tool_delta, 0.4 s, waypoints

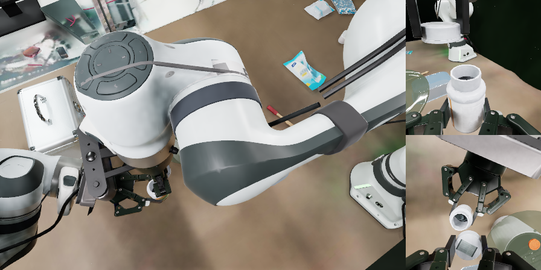R -87 524 149, -4 100 2, -32 -3 95, 38. L -102 628 127, 93 36 -7, -8 0 -100, 45. Camera 880, 1 92 40, 100 -1 0

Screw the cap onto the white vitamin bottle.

R517484506503498497462 L500500500500500500461
